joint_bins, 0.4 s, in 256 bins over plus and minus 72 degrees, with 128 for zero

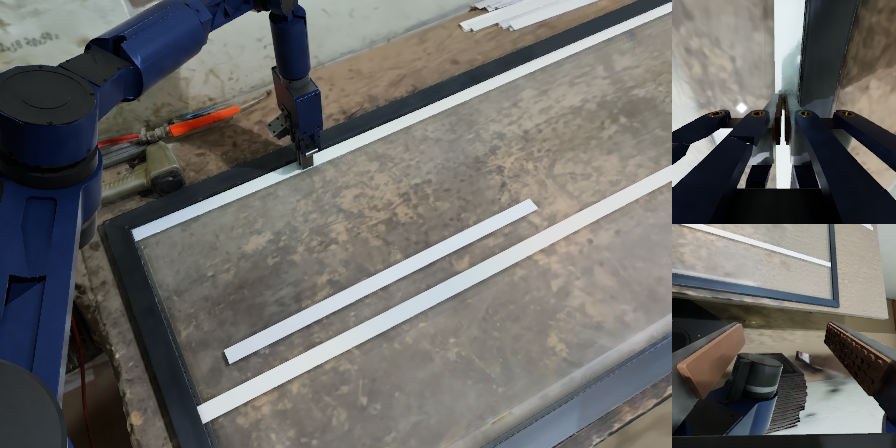R joints -82 78 148 -105 149 -37, 237 -501 324, 55 7 -83, 51 -81 28, 75. L joints 11 63 -33 74 -73 41, 606 360 30, 0 0 -100, 84 54 0, 3. Camera 9 241 754, 54 7 -84, 7 -100 -4

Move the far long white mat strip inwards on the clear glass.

128 128 128 128 128 128 254 128 128 129 127 128 129 10
